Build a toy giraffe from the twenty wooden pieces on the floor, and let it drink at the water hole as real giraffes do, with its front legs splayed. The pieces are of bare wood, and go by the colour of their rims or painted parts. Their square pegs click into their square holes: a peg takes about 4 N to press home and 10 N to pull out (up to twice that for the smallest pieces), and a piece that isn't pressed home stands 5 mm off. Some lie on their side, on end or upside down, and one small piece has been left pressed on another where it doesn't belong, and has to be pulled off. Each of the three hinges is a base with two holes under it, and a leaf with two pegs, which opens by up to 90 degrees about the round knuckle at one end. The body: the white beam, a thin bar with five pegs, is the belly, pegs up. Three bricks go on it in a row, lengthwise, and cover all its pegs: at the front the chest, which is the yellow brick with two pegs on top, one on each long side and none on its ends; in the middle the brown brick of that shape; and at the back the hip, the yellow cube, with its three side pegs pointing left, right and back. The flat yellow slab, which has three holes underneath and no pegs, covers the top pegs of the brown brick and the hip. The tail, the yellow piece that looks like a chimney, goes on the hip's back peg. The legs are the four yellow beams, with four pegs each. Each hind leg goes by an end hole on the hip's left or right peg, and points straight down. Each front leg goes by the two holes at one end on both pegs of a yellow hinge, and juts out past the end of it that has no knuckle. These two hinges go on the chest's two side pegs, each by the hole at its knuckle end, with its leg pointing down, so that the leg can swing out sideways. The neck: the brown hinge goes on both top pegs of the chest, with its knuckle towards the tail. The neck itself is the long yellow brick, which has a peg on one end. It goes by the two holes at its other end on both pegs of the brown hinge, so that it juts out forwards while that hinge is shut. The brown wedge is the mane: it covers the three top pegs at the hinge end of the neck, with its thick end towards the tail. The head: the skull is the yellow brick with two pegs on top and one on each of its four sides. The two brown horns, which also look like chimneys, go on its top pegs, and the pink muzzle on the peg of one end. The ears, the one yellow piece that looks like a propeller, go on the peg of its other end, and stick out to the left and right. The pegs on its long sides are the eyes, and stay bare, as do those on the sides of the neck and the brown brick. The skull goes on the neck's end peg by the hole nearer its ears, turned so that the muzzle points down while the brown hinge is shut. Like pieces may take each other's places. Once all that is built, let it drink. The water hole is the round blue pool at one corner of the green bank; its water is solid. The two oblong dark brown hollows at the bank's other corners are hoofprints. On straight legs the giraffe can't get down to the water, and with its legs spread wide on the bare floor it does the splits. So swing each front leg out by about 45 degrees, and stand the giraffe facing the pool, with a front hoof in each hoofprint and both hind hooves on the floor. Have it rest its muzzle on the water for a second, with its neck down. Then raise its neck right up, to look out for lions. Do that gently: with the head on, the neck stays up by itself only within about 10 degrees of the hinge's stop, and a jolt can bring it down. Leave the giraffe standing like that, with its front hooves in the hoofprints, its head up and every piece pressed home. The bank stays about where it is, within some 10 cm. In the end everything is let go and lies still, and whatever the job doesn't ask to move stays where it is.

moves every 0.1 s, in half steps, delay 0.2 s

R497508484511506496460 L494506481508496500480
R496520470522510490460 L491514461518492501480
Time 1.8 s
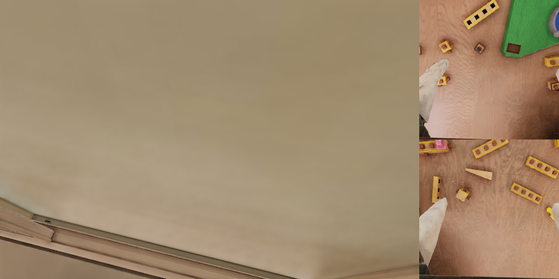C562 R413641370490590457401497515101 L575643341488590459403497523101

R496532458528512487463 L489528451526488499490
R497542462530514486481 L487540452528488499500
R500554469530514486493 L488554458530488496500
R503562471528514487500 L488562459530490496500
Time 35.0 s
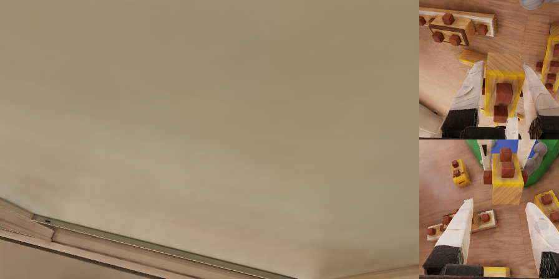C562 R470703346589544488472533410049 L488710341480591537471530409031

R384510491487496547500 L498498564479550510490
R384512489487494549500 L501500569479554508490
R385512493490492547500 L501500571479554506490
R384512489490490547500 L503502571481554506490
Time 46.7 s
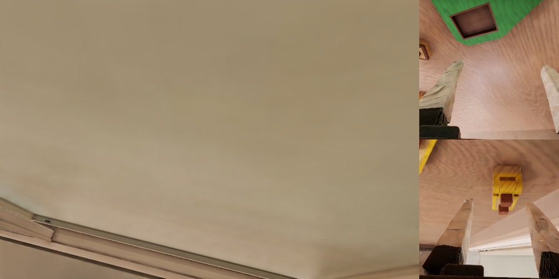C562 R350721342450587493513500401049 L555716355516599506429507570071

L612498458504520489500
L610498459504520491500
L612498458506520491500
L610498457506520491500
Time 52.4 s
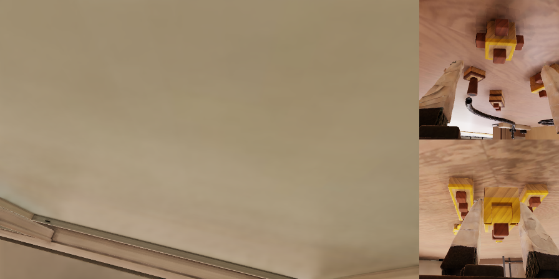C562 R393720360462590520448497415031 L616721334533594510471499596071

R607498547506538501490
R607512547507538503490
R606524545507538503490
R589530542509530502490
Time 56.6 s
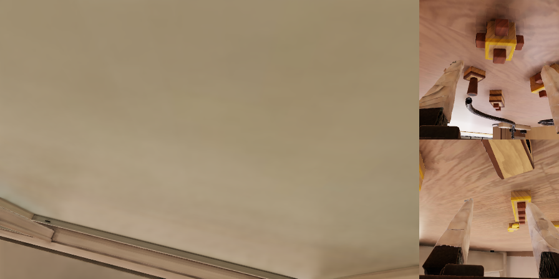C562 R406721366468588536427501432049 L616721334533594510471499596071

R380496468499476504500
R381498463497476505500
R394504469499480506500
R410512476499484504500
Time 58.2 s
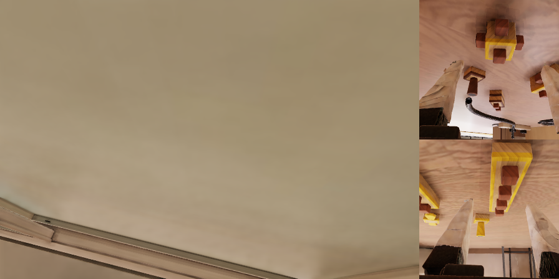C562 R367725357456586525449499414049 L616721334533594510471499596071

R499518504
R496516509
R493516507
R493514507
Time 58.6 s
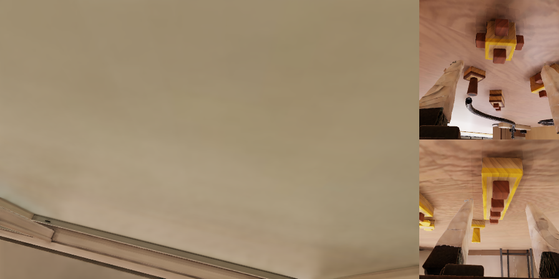C562 R367728355456587524450499414049 L616721334533594510471499596071

R495514505
R495514507
R495512505
R495506505500500502460
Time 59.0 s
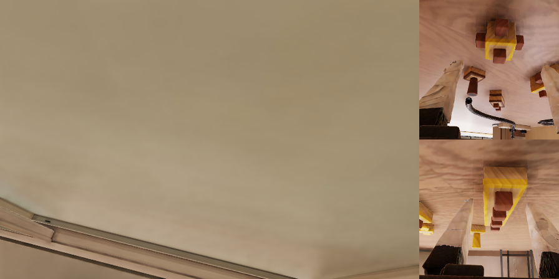C562 R366731356457587525450499414049 L616721334533594510471499596071

R496502503500500502460
R496500503500500502465
R498500502500500502470
R498500502500500502470
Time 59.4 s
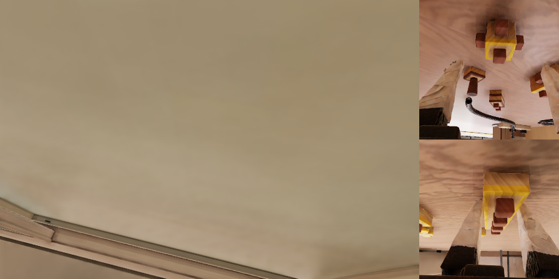C562 R366732356457587525450500414031 L616721334533594510471499596071

R498500502500500500470
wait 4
R494484499
R489470498
R495452505500502500490
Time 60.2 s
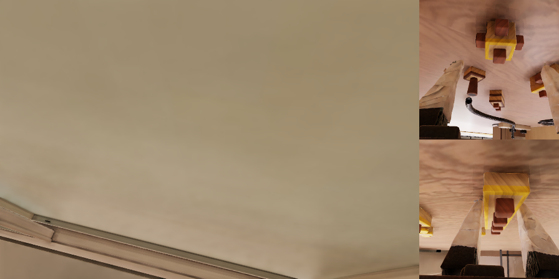C562 R366732357456586525450499413031 L616721334533594510471499596071

R501440506498504500490
R542452517498512498490
R576470524498518498490
R604482533499520496490
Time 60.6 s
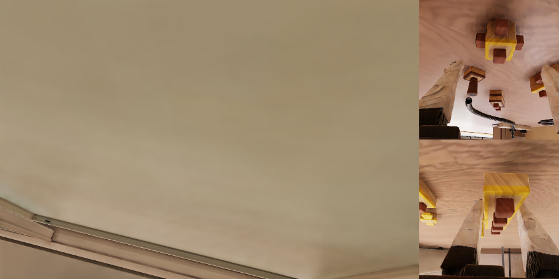C562 R365724359456586526447499415031 L616721334533594510471499596071

R609484536499520494490
R605484539501520496490
R603484540502520498490
R605486541501520496490
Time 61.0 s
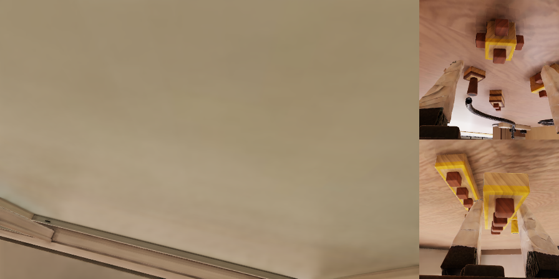C562 R383721366462587531435498424031 L616721334533594510471499596071

R606484545503520495490
R606484545506520497490
R606484543506520497490
R604484545506520497490
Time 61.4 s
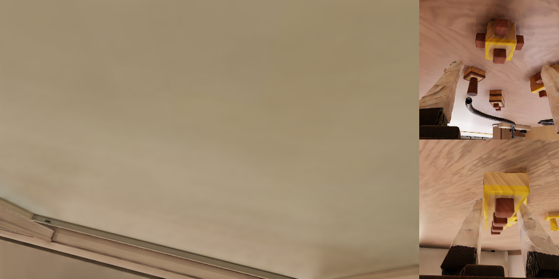C562 R402718372467588535423497436031 L616721334533594510471499596071

R603484548506518497490
R587496541506514497490
R569506534506510497490
R536516520
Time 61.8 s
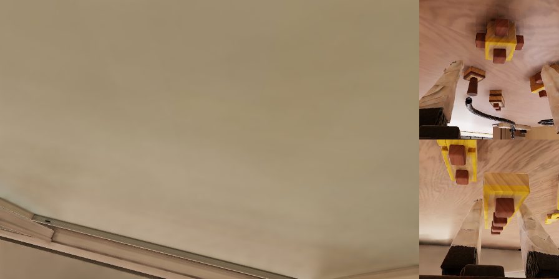C562 R422716380474588541413498450031 L616721334533594510471499596071

R512524508
R500516502
R498506502
hold
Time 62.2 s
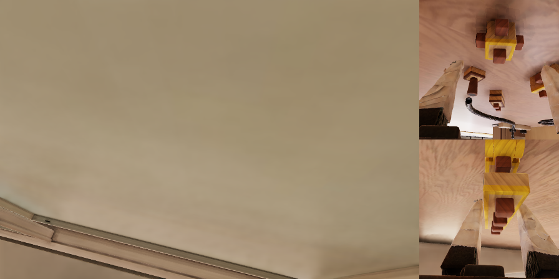C562 R429719383476587543412500453031 L616721334533594510471499596071

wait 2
R501500504500502500490
R501502504500504500490
R501506504
R500508500
R500508500
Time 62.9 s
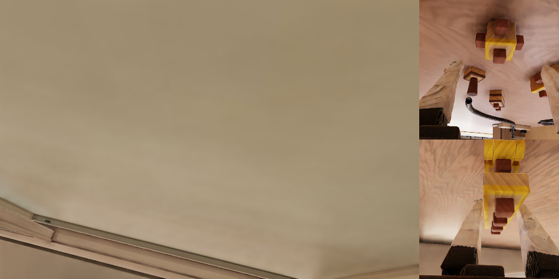C562 R429719383477587544412500453031 L616721334533594510471499596071

R502506498
hold
hold
hold
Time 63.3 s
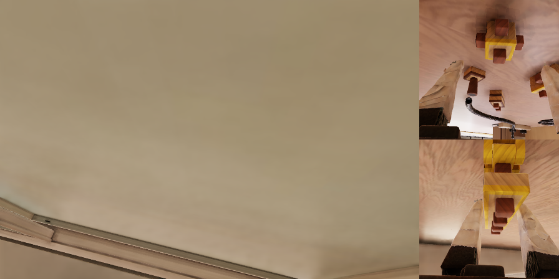C562 R429721383477587544411500454031 L616721334533594510471499596071

hold
R500502502
hold
R498502502
hold
R498504500
hold
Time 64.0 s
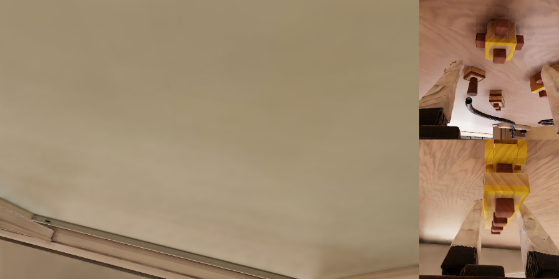C562 R429721384477587544411500454031 L616721334533594510471499596071

R500504500
R502504500
R500504498
R500504498
R500506498
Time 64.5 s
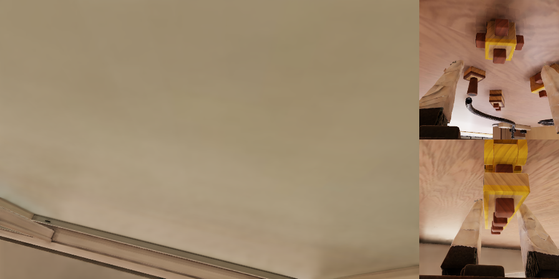C562 R428721384477587544411500454031 L616721334533594510471499596071

R500506498
R502510498
R502514498
R502512498
R502512498
R501512496
R501512496
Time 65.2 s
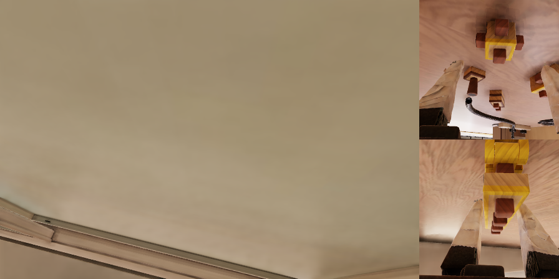C562 R428721384477586545411500454031 L616721334533594510471499596071

R501512496
R501512496
R501512496
R501512496
R501512496
R501512496
R501512496
R501512496
R501512496
R505500495
R507486493496502499490
R505482493
R502478498
R502484500
R502492500
R500496500
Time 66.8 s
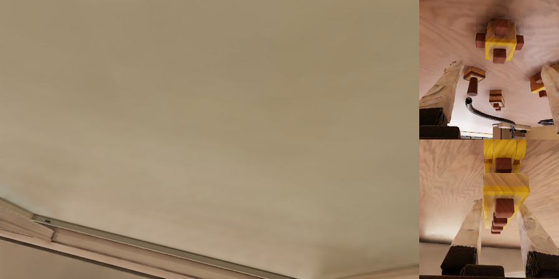C562 R428719384477587544411500454031 L616721334533594510471499596071

R500496500
R500496500
R500496500
R500496500
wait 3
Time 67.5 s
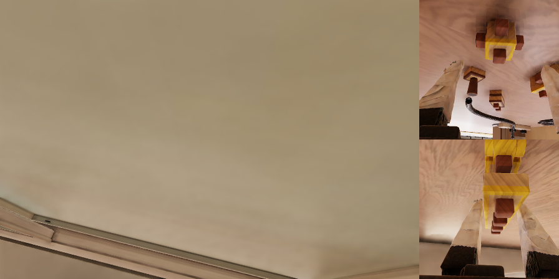C562 R429719384477587544411500454031 L616721334533594510471499596071

hold
R498504500
R496510499502498502490
R494510499
R497510496
R498510500
R496510503
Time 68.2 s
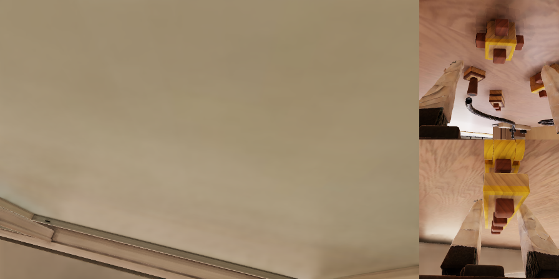C562 R429719383477587544411500454031 L616721334533594510471499596071

R496508503
R496506501
R498506498
R498504498
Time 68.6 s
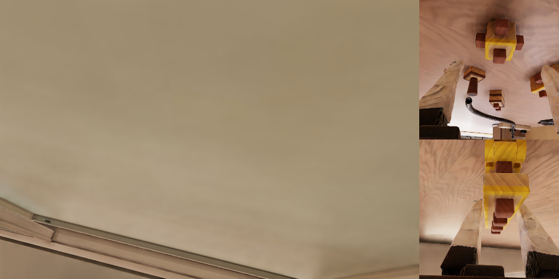C562 R429720383477587544411500454031 L616721334533594510471499596071

R498504500
R498502502
R498502500
hold
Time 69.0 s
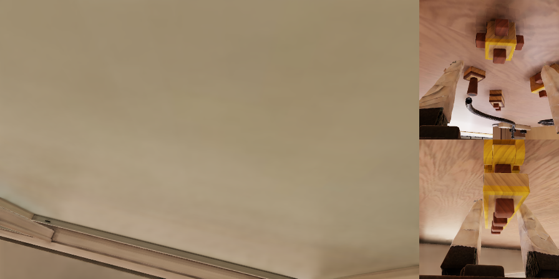C562 R429721383477587544411500454031 L616721334533594510471499596071

R500502500
hold
R500502500
R500504500
R500504500
R500504500
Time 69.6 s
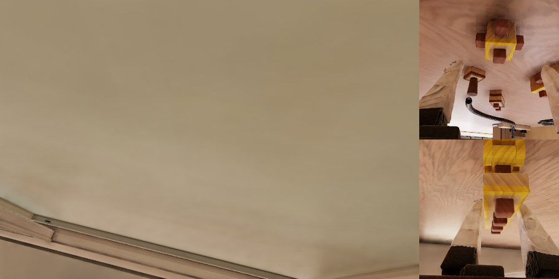C562 R429721383477587544411500454031 L616721334533594510471499596071

R500504500
R500504500
R500506500
R500508500
R500510500
R500514500
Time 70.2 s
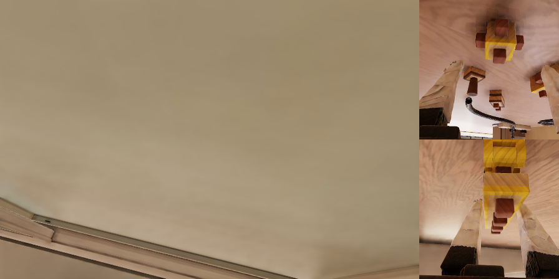C562 R429721383477586544411500454031 L616721334533594510471499596071

R500508502
hold
hold
hold
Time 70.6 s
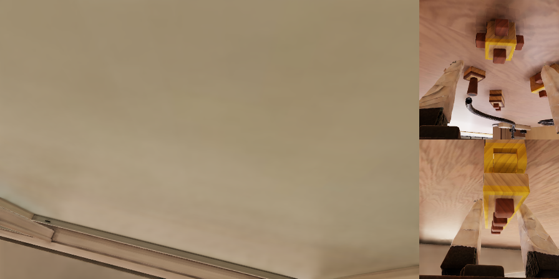C562 R429723383476586544411500454031 L616721334533594510471499596071

R502508498498502498490
R501512494
R501512494496502499490
R502516489494504499490
R502520487494504499490
R502518487494504501490
R502514487494504501490
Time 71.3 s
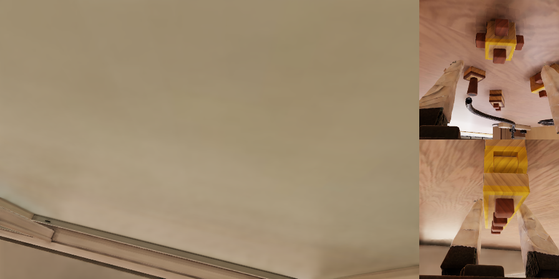C562 R429724383477587544411500454031 L616721334533594510471499596071

R502514487494504499490
R502514487494502499490
R502514489494504501490
R502514487494504501490
R502514487494504499490
R502514487494502499490
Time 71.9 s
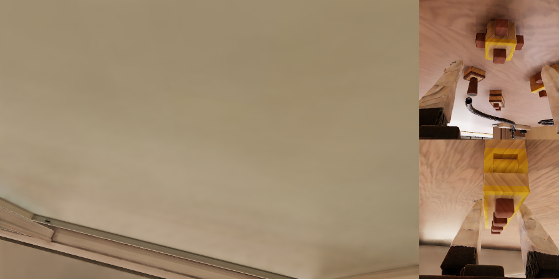C562 R429724383477587544411500454031 L616721334533594510471499596071

R502514489494504499490
R502514487494504499490
R502514487494504501490
R502514487494504501490
R502514489494504499490
R502514487494504499490
R501508494496502501520
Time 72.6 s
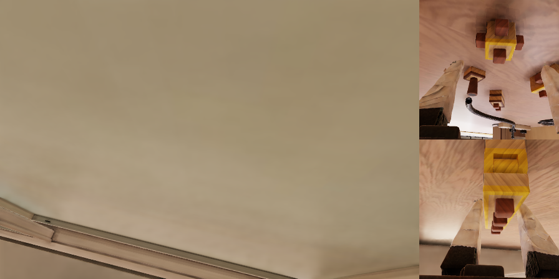C562 R429724383477586545412500453031 L616721334533594510471499596071

R500500500500500500520
R502486498500500500516
R507470493
R506452489
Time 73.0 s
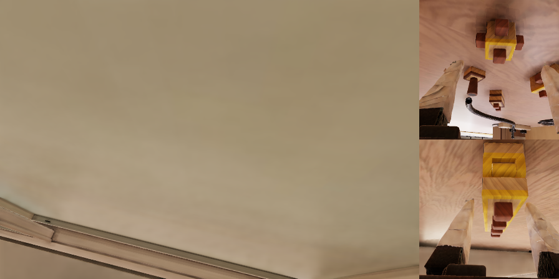C562 R429725383477587544411500454048 L616721334533594510471499596071

R509442482
R481446487
R458458494
R448472504
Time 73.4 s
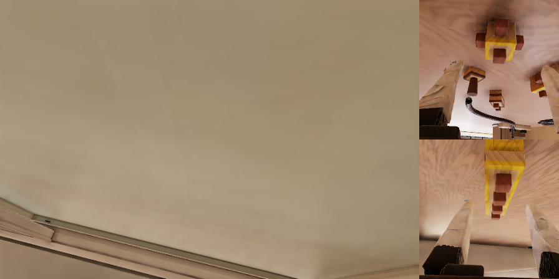C562 R429717382476586545412500453049 L616721334533594510471499596071

R452482507
R474490505
R490494500
hold
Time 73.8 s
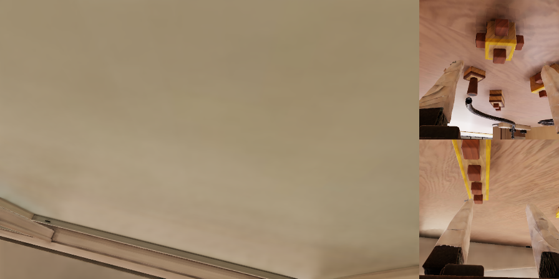C562 R421712382476586545412500453049 L616721334533594510471499596071

R502498498
R504498497
R504498497
R502498500
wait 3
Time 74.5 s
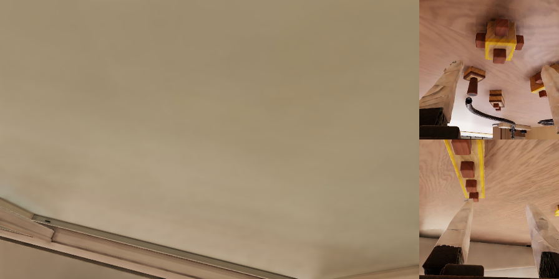C562 R420712382476586544411499454049 L616721334533594510471499596071

hold
L504516499
L506530499
L506528501
L505526507
L505524505
L503522506
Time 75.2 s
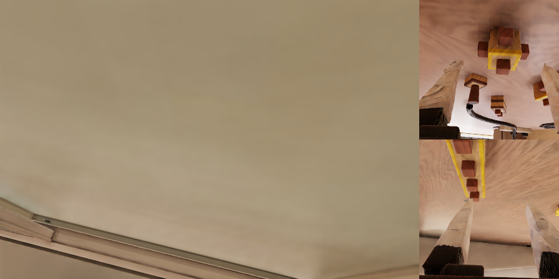C562 R420712382476586544411499454049 L617725334532594510471500596071

L501512504
L501510504
L502512502
L503514504
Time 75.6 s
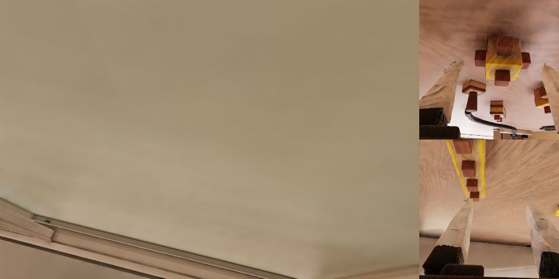C562 R420712382476586544411499454049 L617728334532594510471500596071

L503514504
L503514504
L500510502500500498460
L500504502502500498460
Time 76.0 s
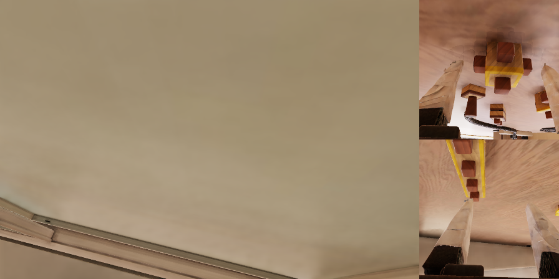C562 R420712382476586544411499454049 L618731334532594510471500596071

L498502502502500500460
L500502500500500500460
L500502500500500500460
L500502500500500500460
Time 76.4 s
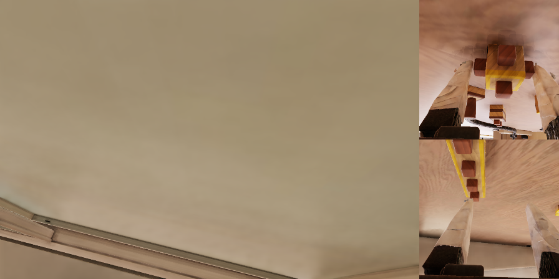C562 R420712382476586544411499454049 L618731335533594511471499596053

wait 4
L502482498
L504462497
L484440501498496500490
L465428498496492501490
L429430503496486503490
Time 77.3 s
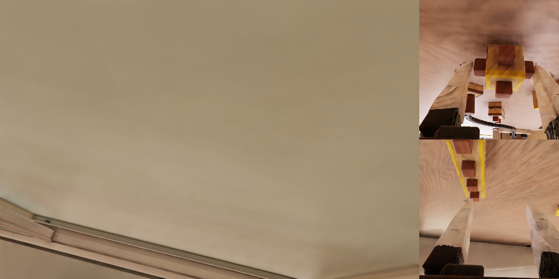C562 R420712382476586544411499454049 L617728335533594511470499595053

L405436504496480503490
L389442505497480505490
L389444507497480505490
L385458507495478507490
